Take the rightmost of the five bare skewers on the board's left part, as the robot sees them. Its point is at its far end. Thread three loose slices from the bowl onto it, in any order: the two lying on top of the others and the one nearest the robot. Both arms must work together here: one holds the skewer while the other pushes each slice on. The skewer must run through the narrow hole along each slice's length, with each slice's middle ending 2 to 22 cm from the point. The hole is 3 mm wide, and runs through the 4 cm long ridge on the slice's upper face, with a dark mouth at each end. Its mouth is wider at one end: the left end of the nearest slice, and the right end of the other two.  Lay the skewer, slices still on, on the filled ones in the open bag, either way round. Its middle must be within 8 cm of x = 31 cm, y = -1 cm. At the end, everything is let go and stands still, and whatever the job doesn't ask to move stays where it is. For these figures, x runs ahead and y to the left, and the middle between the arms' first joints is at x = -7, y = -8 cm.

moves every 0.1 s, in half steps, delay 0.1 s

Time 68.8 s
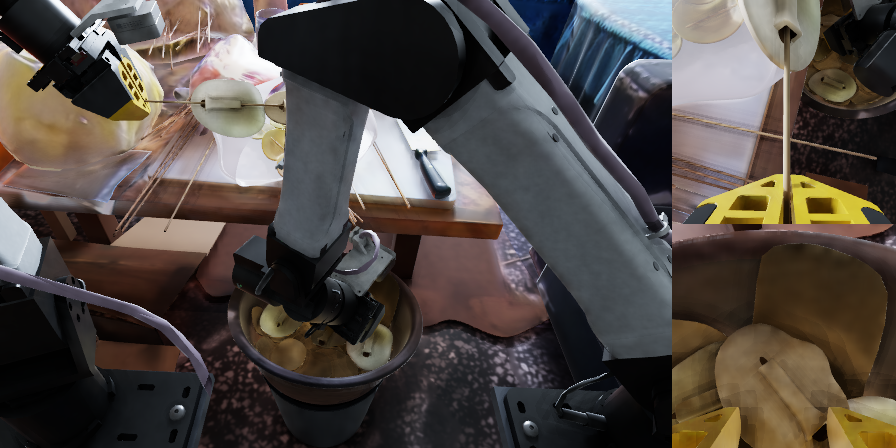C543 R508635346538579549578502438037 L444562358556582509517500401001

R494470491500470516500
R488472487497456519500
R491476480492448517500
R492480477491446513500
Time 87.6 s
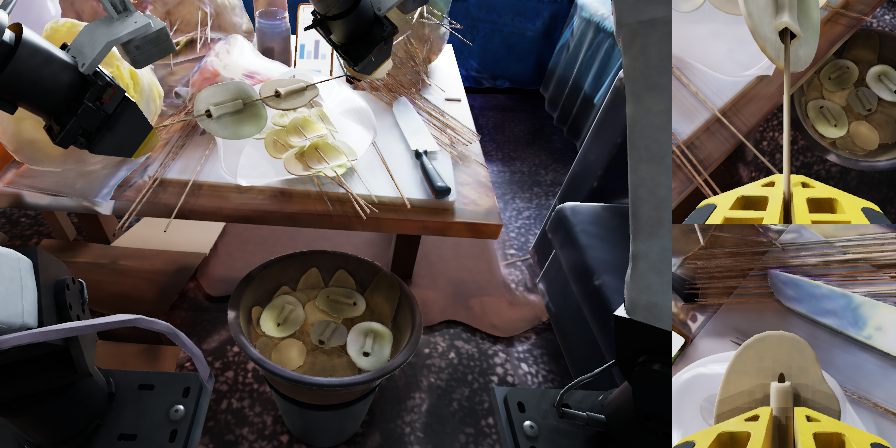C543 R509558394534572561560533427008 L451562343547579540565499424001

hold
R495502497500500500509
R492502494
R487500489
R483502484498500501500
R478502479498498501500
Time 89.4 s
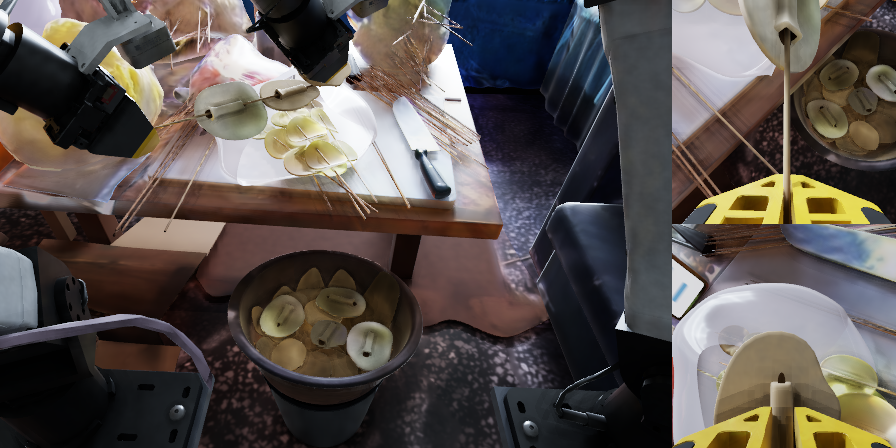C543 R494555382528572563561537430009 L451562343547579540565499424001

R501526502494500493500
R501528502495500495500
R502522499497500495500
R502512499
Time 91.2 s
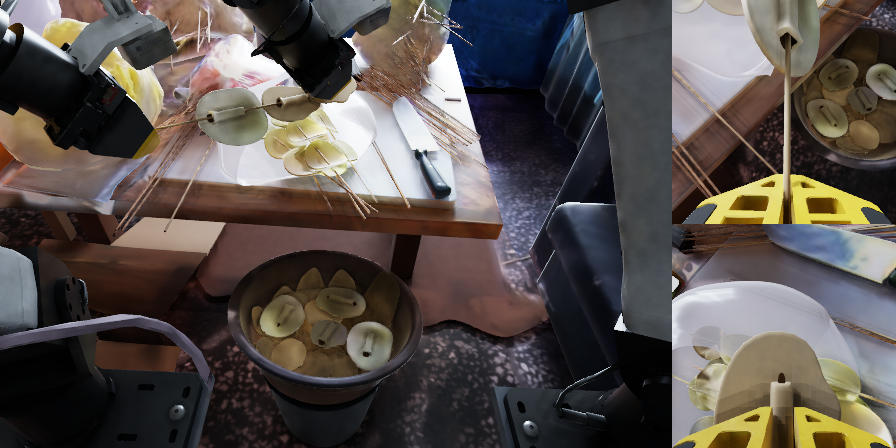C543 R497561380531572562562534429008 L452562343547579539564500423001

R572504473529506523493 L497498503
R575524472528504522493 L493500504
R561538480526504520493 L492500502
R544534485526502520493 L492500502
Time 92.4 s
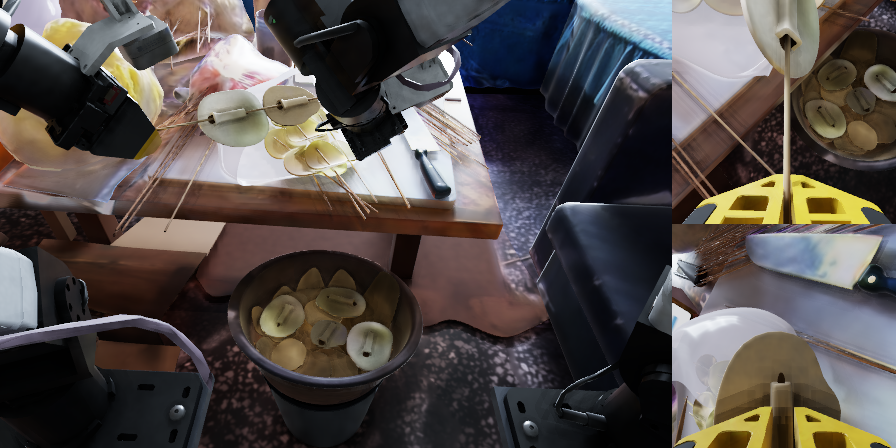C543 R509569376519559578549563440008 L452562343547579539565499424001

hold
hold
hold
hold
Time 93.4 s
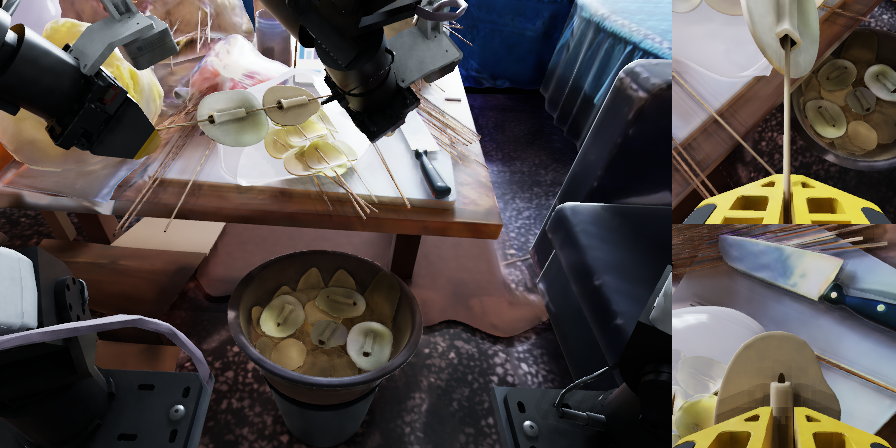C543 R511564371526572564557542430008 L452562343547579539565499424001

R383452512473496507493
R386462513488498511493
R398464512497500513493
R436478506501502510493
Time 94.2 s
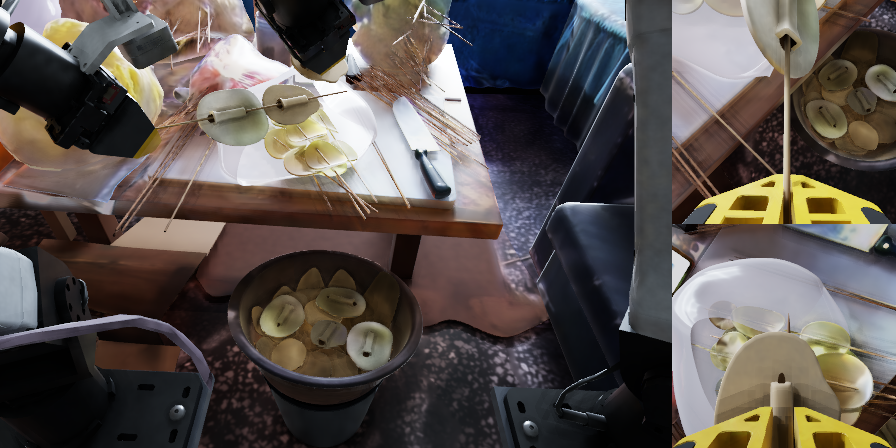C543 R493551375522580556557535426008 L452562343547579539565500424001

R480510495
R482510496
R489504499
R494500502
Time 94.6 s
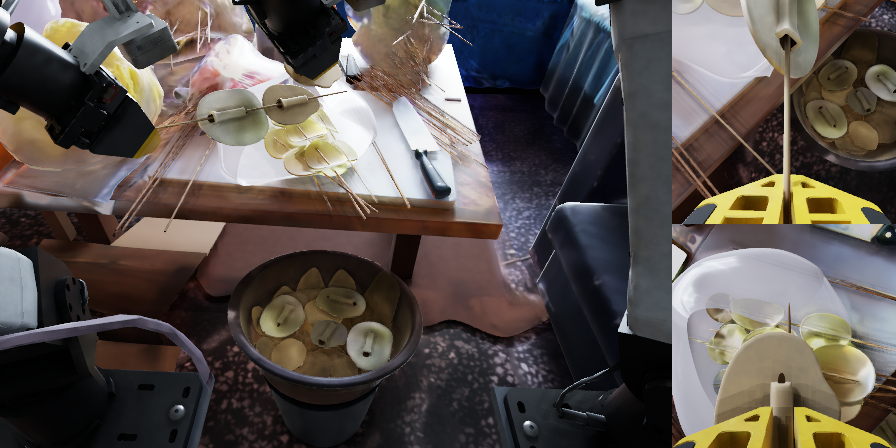C543 R491553374522581555557535426008 L452562343547579539565500424001

hold
hold
hold
hold
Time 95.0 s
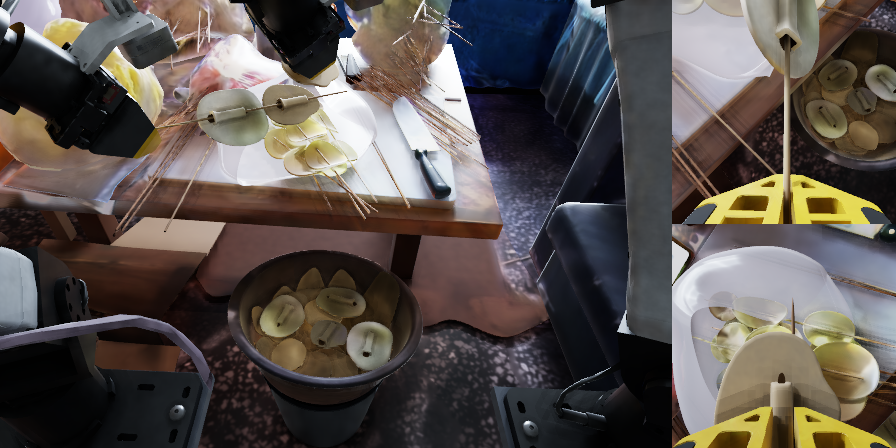C543 R490552374522581555557535426008 L452562343547579539565500424001

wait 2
R523502517
R545504536504500499493
R574514555503500495493
R607520569501502489493
R619514574503502489493
R616510571503498489493
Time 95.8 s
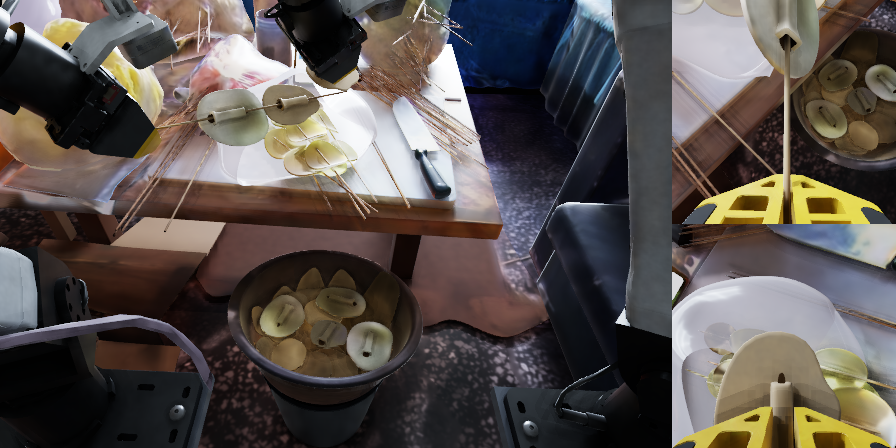C543 R501558386525579556555536425008 L452562343547579539565500424001

R592532559501496487493
R570558548499496488493
R533564522497494490493
R509570504494494491493
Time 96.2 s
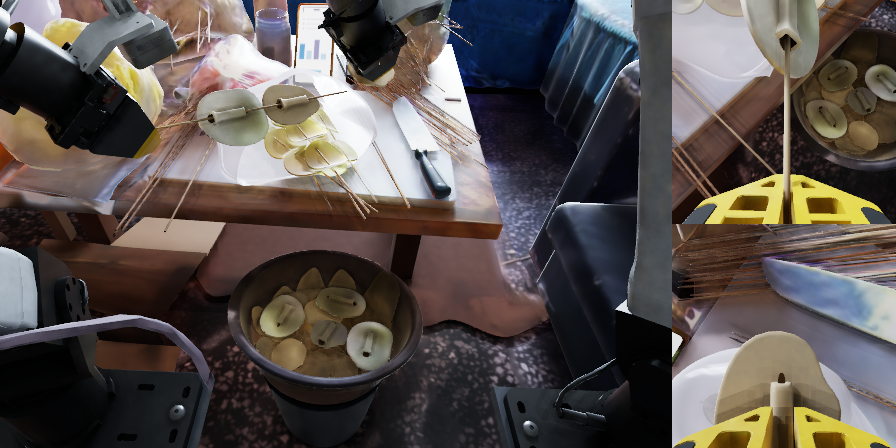C543 R511563397526576560555539426008 L452562343547579539565500424001

R507556494492496492493
R511536493494498493493
R515522494497500495493
R515518494497500495493
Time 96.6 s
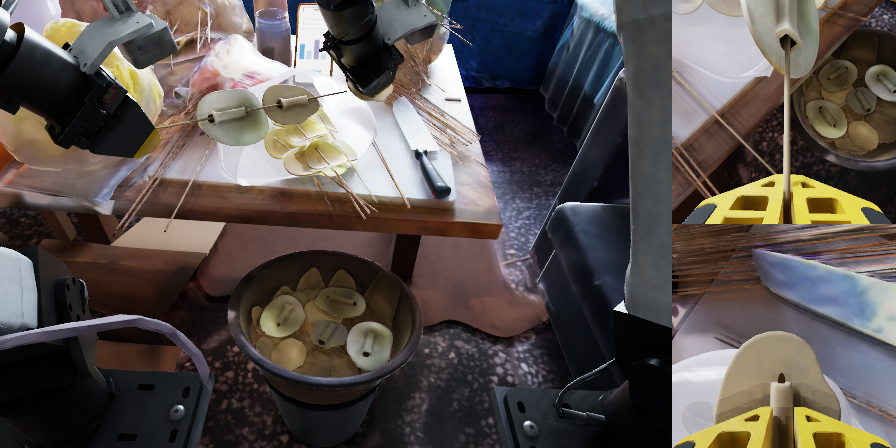C543 R511568397527576559556537426008 L452562343547579539565500424001

R514518492497500495493
R515518494497500495493
R514512496
R508504498
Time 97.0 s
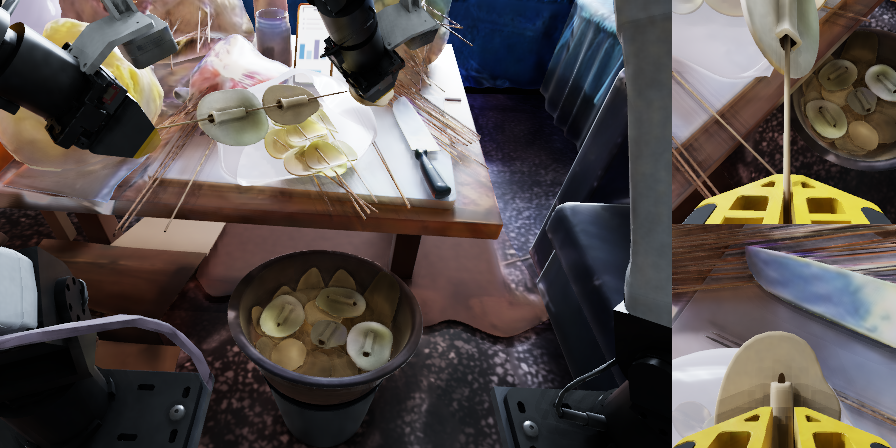C543 R511570396528577557557535426008 L452562343547579539565500424001

R506502498
hold
hold
R501496502
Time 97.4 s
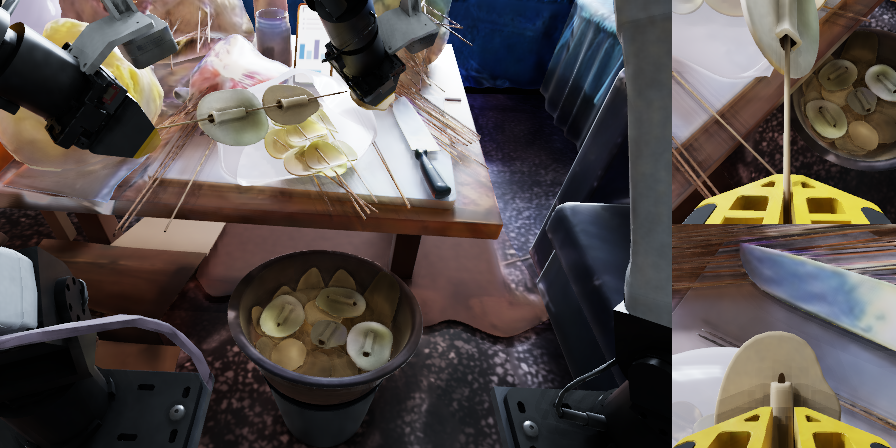C543 R512571396528577557558534426008 L452562343547579539565500424001

R501496502
R501496502
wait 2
R500496500
hold
R493496498
R489496497
R483494492
R480492489
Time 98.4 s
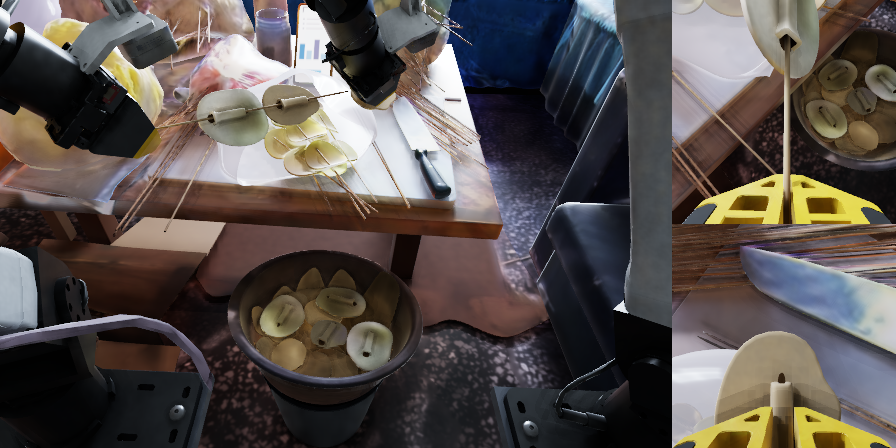C543 R512570396529577557558534426008 L452562343547579539565500424001

R476490486
R474488488
R480486495
R485486500
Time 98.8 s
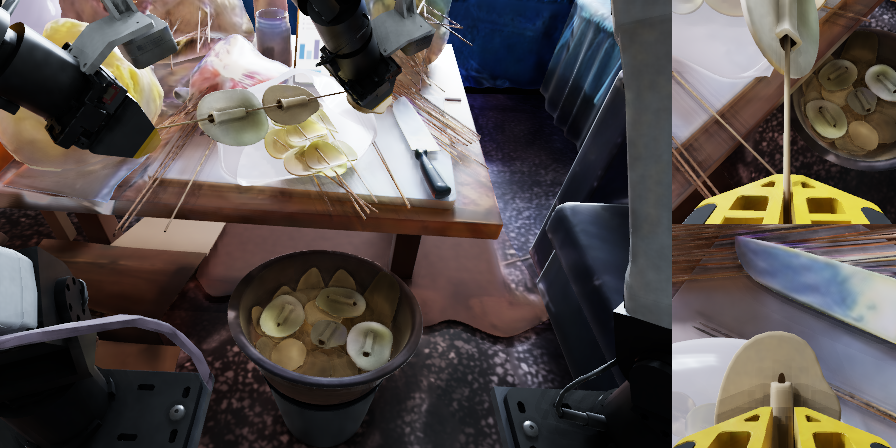C543 R510571393529577556559532426008 L452562343547579539565500424001

R488486501
R488486501
R488486501
R488486501
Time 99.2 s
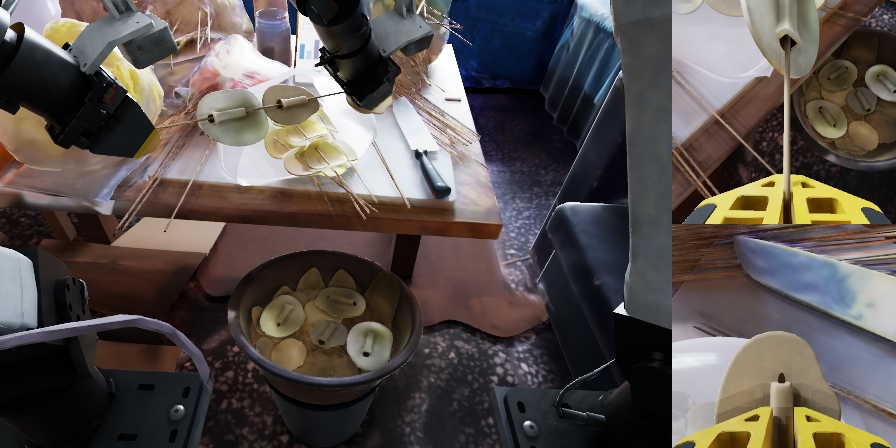C543 R510571393530577556558532425008 L452562343547579539565500424001

R486486504
R491488504
R497494503
hold
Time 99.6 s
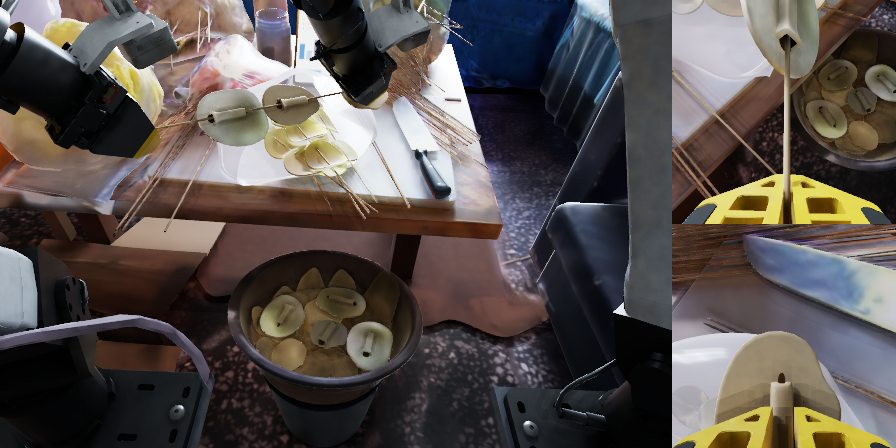C543 R509569393529577557557534426008 L452562343547579539565500424001

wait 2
R497500497
R494496493
R494492493
R495488495
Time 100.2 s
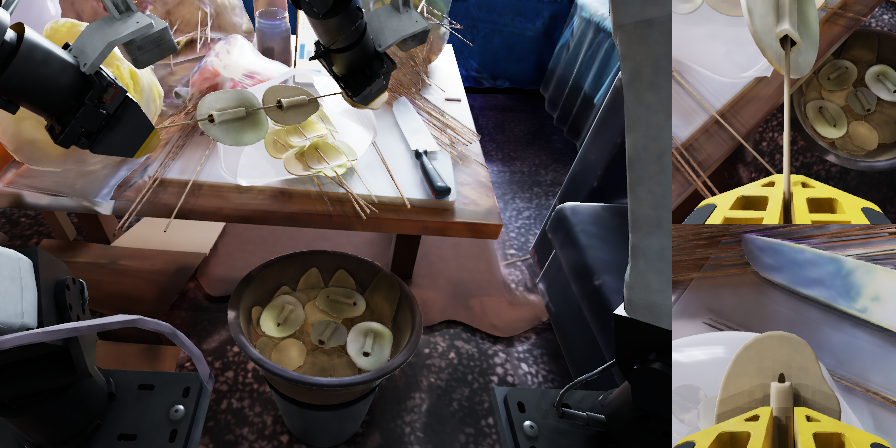C543 R508569393529577557558533425008 L452562343547579539565500424001

R499484498
R500480500
R500478500
R500478500
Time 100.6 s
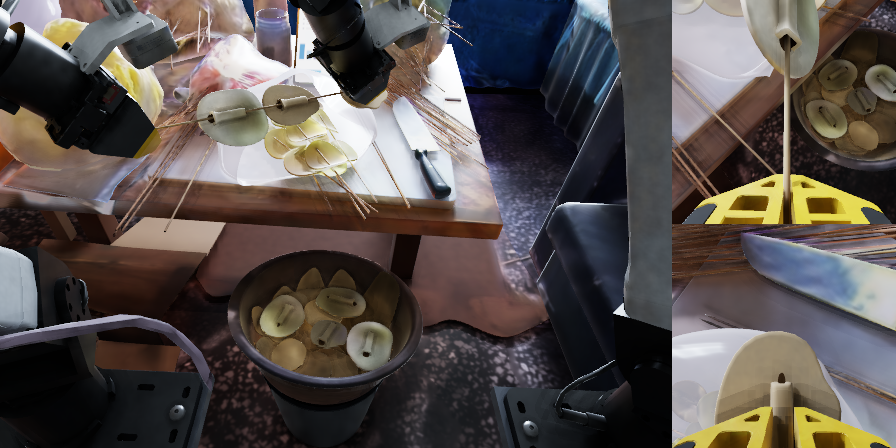C543 R508568392529577556558533425008 L452562343547579539565500424001

R500480500
R498482501
R498482501
R498484501
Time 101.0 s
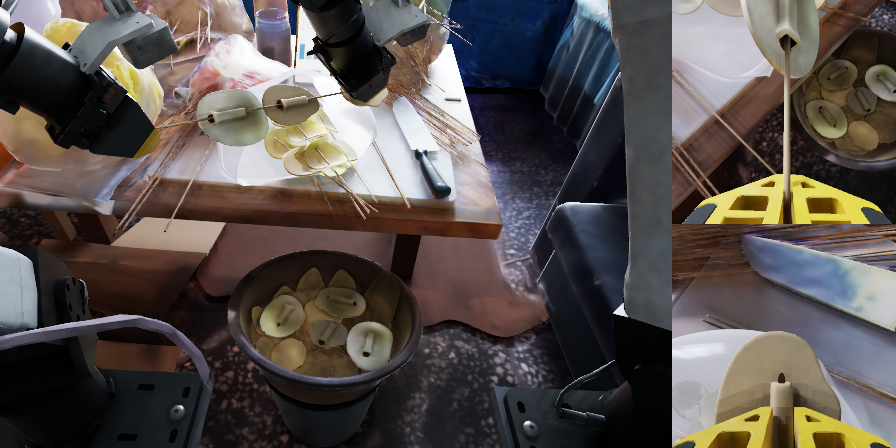C543 R508567392530577556558533425008 L452562343547579539565500424001

R500484500
R500484500
R500486500
R500486500
R500492500
hold
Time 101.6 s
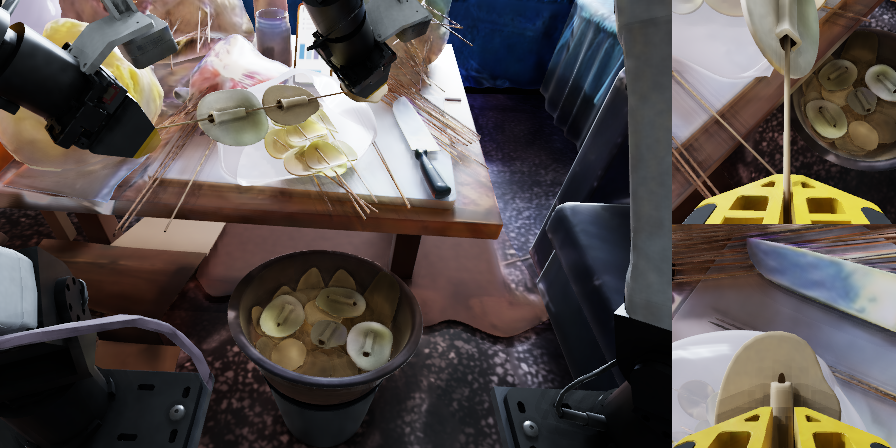C543 R508566392529577557557534426008 L452562343547579539565499424001

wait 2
R500498500
R501496498
R501496498
R501496498
hold
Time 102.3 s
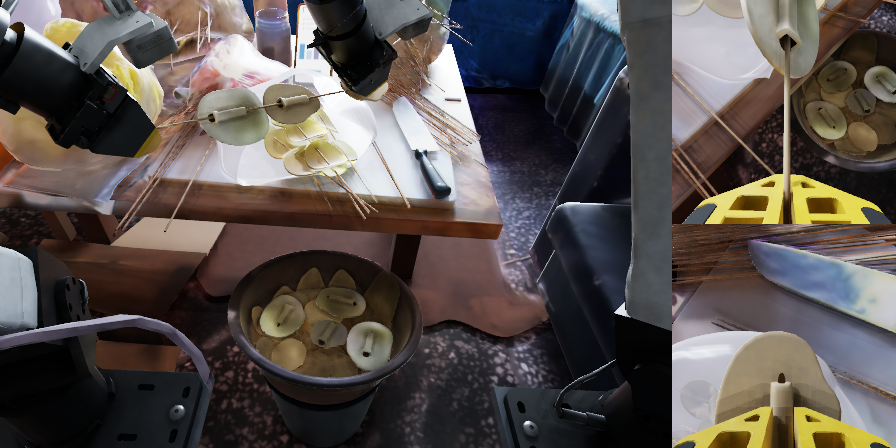C543 R508565392529577557557534426008 L452561343547579540565499424001

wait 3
R499498498499498498509
R497498497
R490498492
R484498486
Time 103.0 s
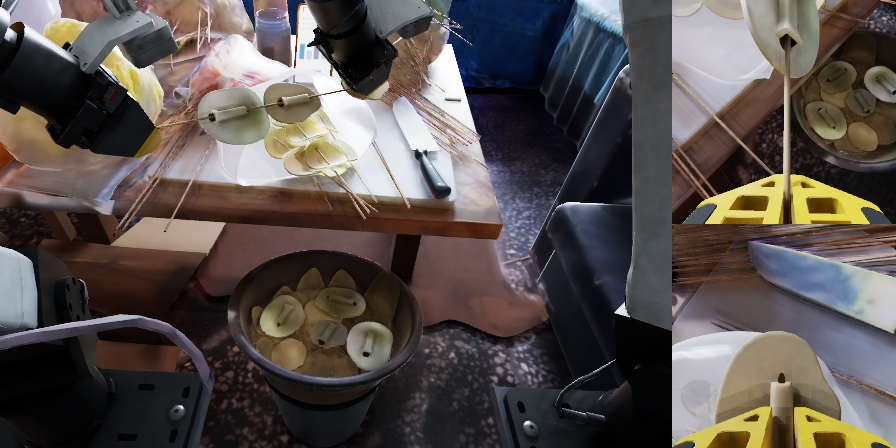C543 R508565391529577557558533426009 L452561343547579539564500424001

R475496482501496502500
R470494481
R464496472499496504500
R459498469
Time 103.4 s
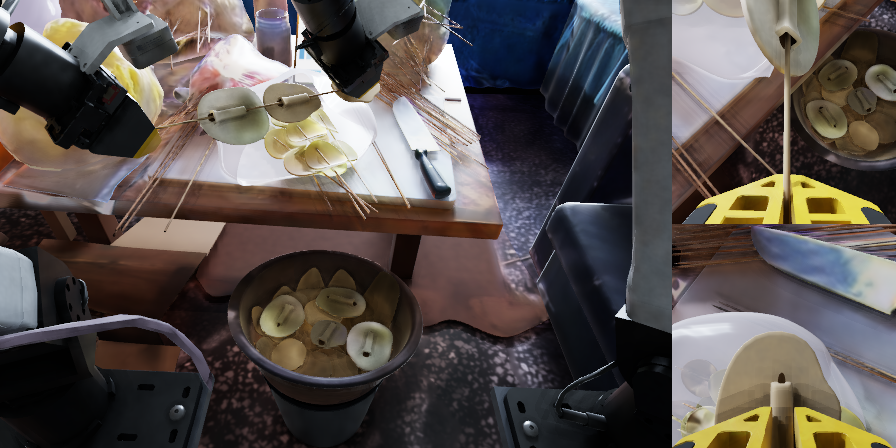C543 R504564388528577558560533427009 L452562343547579539564500423001

R455498468
R455498468
R462502475
R466508480
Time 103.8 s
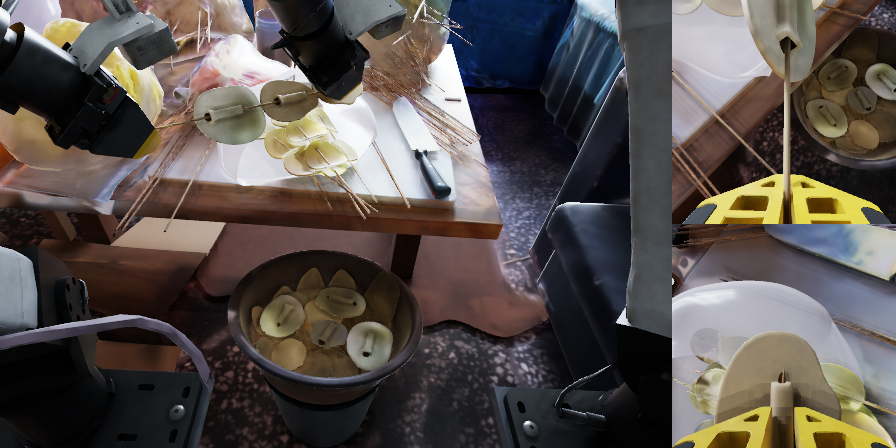C543 R497562382526576559560535428009 L452562343547579539564500423001

R476514488
R484520494
R489522499
R494524500
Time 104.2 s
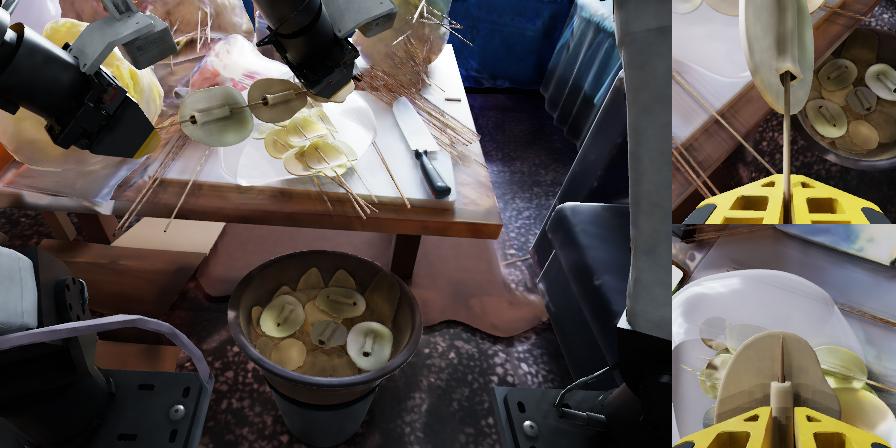C543 R495560381525576560560536428009 L452562343547579539565500424001

R492524500
R494524500
R494524500
R493524498
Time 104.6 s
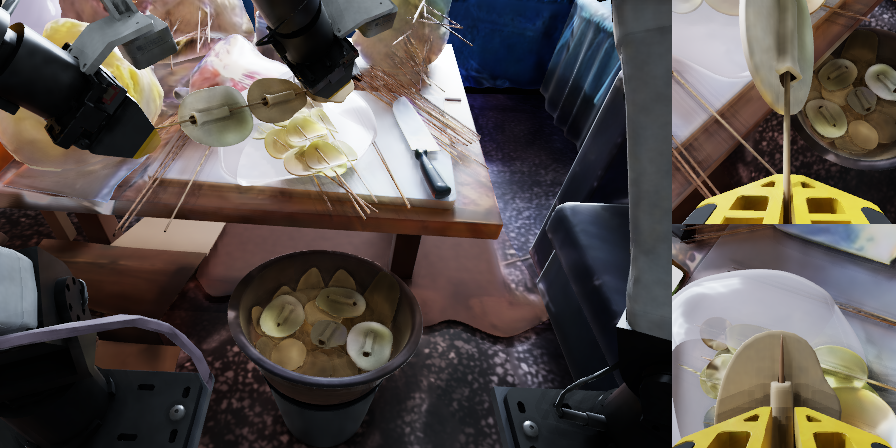C543 R495561381526576560559536428009 L451562343547579539565500424001

R495520497
R499516498 L502498501
R499510498 L504496501
R501508498 L504496501
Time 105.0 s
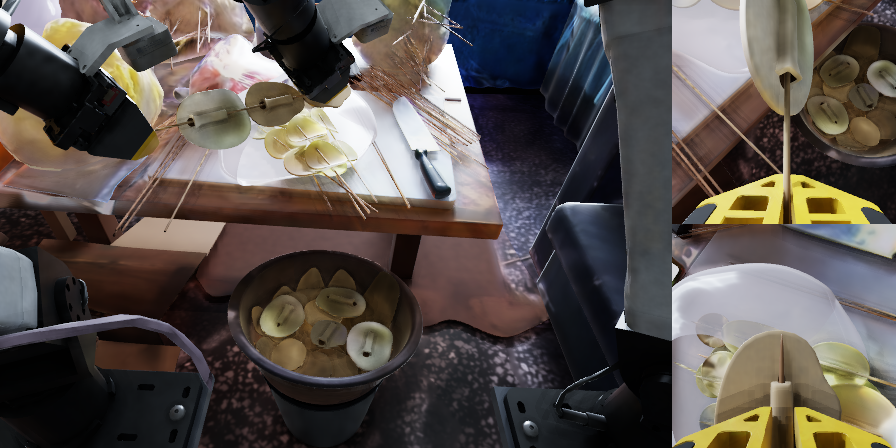C543 R494562381526577559559535428009 L451562343546580539565500424001

R501508498 L504496501
R501506498 L504496501
R501506498 L504496501
R501506498 L504496501
R501506498 L504496501
R501504498 L504496501
R501504498 L504496501
R501504498 L504496501
R502504499 L504496501
R502504499 L502496501
R501504498 L502498501
R501504498 L502498501
R502504499
hold
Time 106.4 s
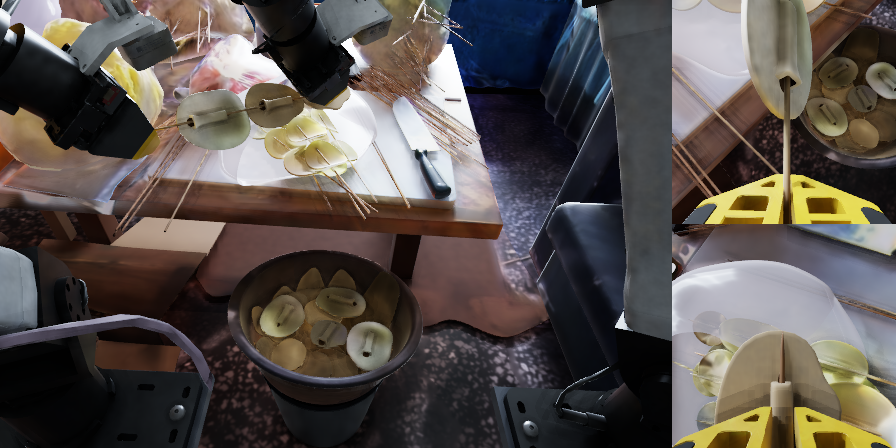C543 R494563381526577558559535428009 L451562343546579539565499424001

R502502499499500498514
R502502499499500498510
hold
hold
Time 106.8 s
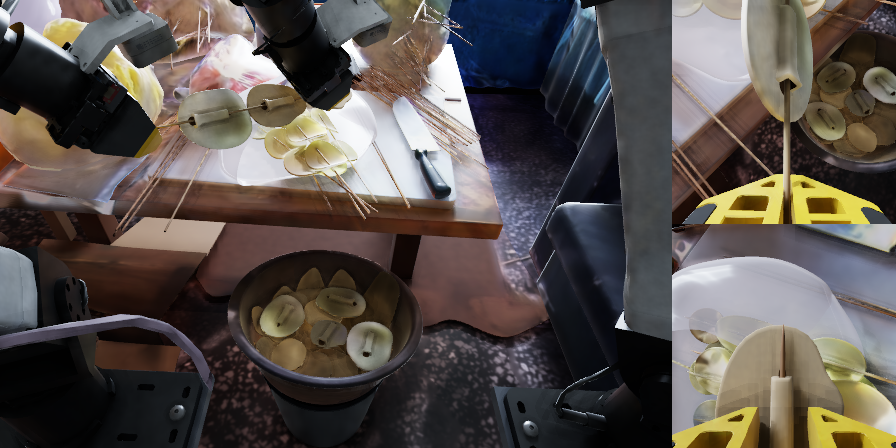C543 R494563380526578557560534427020 L452561343548578539565499424001

L496502499
hold
L498502499
R508466498
R512434497
R536398487506490509500 L496502499
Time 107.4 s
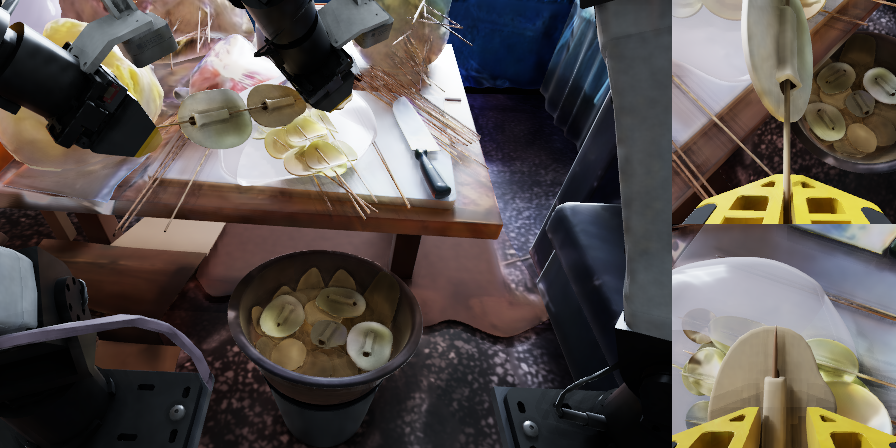C543 R496563379529579555561529426019 L452561343549578540564499423001

R558368477511480518500 L494504500
R600380447511460526500 L509504485499486502500
R630402437511446534500 L524502473501474502500
R646440418504426532500 L554506445501456498500
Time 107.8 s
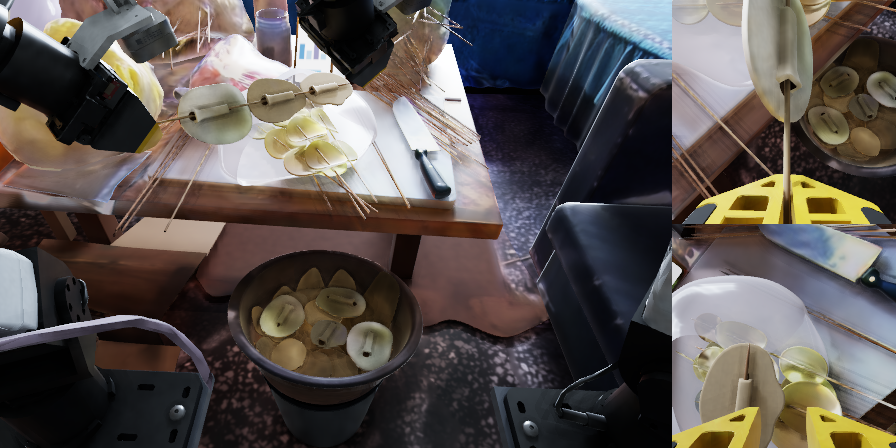C543 R506551373514579560565538434019 L453559344547577544566503425001

R635462409502408532500 L572522421494440491500
R614470404503390536500 L574530421488422487500
R593470404509376541500 L561536434484402486500
R551468417513382540500 L551542458483384490500
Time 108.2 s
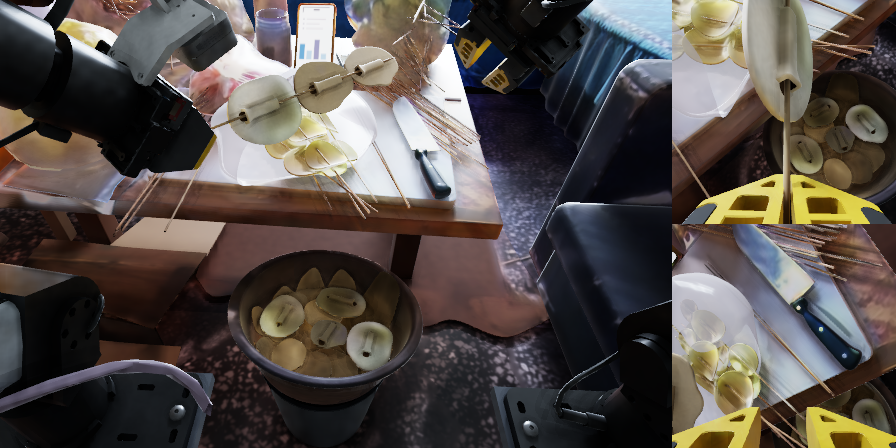C543 R542548357478582553574550455019 L473556330545572554574504433001

R512462435523392541500 L553536472493370496500
R482452470533418533500 L563526488504362499500
R474440503542446520500 L583504501520358499500
R477438514540468510500 L610476517536360495500
